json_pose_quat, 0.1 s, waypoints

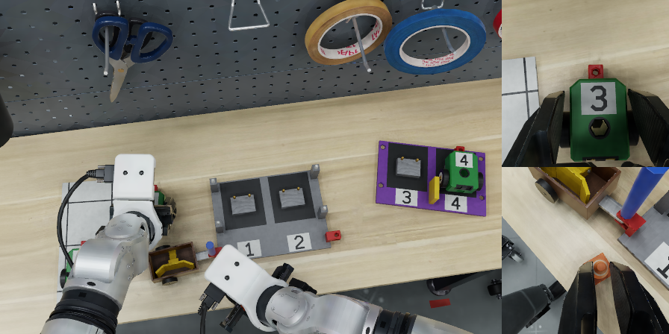R 223 73 19, 40 49 -77, 77 -64 -1, 12. L 347 177 26, 57 -6 -82, -11 -99 -1, 50. Camera 107 55 787, 35 -3 -94, -10 -100 0
{"right": {"position": [0.223, 0.073, 0.019], "rotation": [0.148, -0.854, -0.396, -0.304], "gripper": 0.012}, "left": {"position": [0.347, 0.177, 0.026], "rotation": [0.013, 0.953, -0.055, 0.297], "gripper": 0.050}}

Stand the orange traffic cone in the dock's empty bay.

{"right": {"position": [0.223, 0.073, 0.020], "rotation": [0.148, -0.853, -0.397, -0.305], "gripper": 0.001}, "left": {"position": [0.347, 0.176, 0.026], "rotation": [0.015, 0.953, -0.055, 0.298], "gripper": 0.049}}
